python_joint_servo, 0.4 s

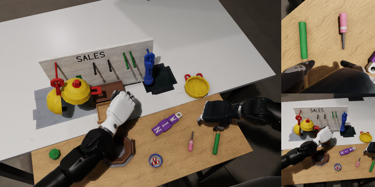R joints -50 -67 64 -7 -20 -15 22, 393 -252 54, -18 17 -97, 56 83 4, 47, tips -31 77 171, -33 142 178, -32 98 117, -52 101 114, -69 103 109. L joints -51 31 -58 -1 92 5 -14, 553 38 131, 86 -4 -51, 17 -92 36, 52, tips -7 78 174, -7 146 186, 6 98 122, 25 101 123, 44 103 122. Camera 141 72 862, 48 -13 -87, -25 -97 0
right.servo_j([-0.866, -1.166, 1.116, -0.124, -0.347, -0.258, 0.378])
right.gripper.move(0.047)
right.move_thumb(-0.031, 0.077, 0.171)
right.move_index(-0.033, 0.142, 0.178)
right.move_middle(-0.032, 0.098, 0.117)
right.move_ring(-0.052, 0.101, 0.114)
right.move_little(-0.069, 0.103, 0.109)
left.servo_j([-0.890, 0.541, -1.017, -0.020, 1.604, 0.086, -0.246])
left.gripper.move(0.052)
left.move_thumb(-0.007, 0.078, 0.174)
left.move_index(-0.007, 0.146, 0.186)
left.move_middle(0.006, 0.098, 0.122)
left.move_ring(0.025, 0.101, 0.123)
left.move_little(0.044, 0.103, 0.122)

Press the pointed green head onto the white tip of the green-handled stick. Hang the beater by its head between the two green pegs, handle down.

right.gripper.move(0.044)
left.servo_j([-0.741, 0.593, -0.842, -0.150, 1.459, 0.110, -0.374])
left.gripper.move(0.061)
